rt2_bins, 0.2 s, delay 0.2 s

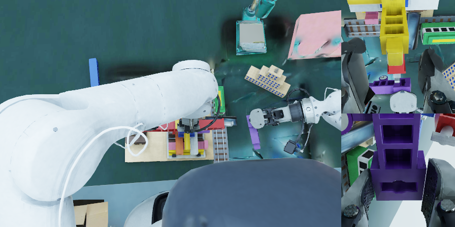R 372 -226 133, -4 92 -39, -10 38 92, 44. L 367 -10 252, 2 -2 -100, 100 -5 2, 42. Camera 170 52 1050, 26 -2 -97, -7 -100 0

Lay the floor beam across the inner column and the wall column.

0 125 134 134 153 134 121 255 128 128 128 128 128 128 166
